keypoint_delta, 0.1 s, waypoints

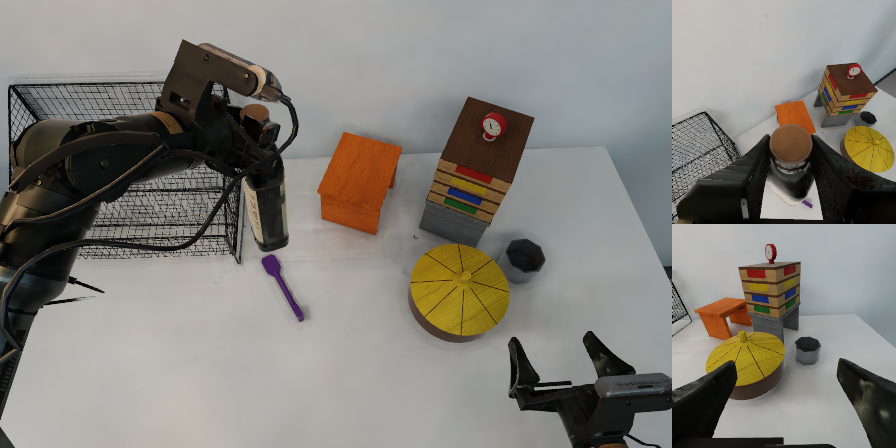R 294 628 175, -8 25 97, 100 3 8, 100. L -91 402 363, 45 59 67, 83 0 -56, 34. Camera 792, 0 87 50, 100 0 0

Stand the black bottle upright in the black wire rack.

L444450495445480553499480507
